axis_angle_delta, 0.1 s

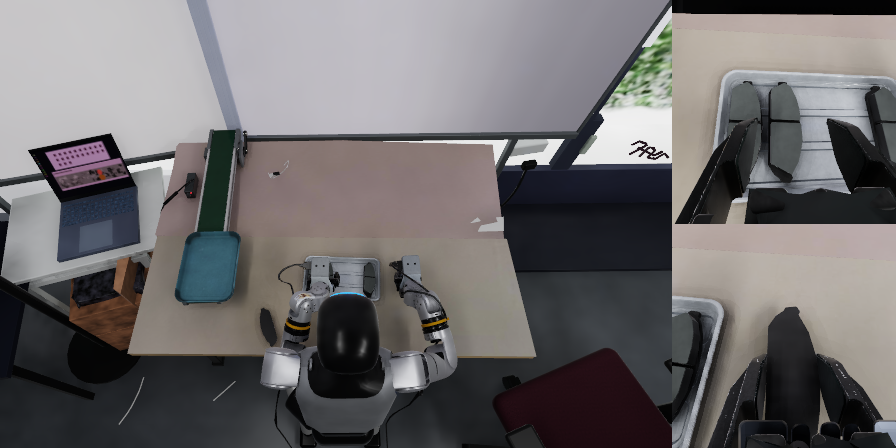R 343 -184 36, 73 6 -68, 8 -100 -1, 37. L 326 52 68, 76 -10 -65, -6 -99 9, 55. Camera -193 7 1189, 53 1 -85, 2 -100 -1

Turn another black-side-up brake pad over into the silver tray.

right position: 0.0 1.9 3.7; rotation: 0.92 -0.30 0.25 9.7; gripper: 2.4
left position: -0.4 0.1 1.1; rotation: -0.94 -0.26 -0.23 10.9; gripper: 5.6
